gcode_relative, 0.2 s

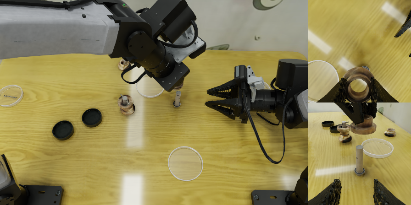R 248 -135 64, 18 97 -19, 98 -18 -1, 36. L 273 -42 113, 31 -39 -87, -79 -62 0, 28. Camera -86 1 564, 54 2 -84, 2 -100 0

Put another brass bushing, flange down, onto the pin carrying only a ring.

T1 G91 G1 X0.0 Y0.0 Z0.0 A0.0 B0.0 C0.0 S37.1
T2 G91 G1 X-1.1 Y-1.8 Z-16.5 A0.4 B0.3 C0.0 S0.6
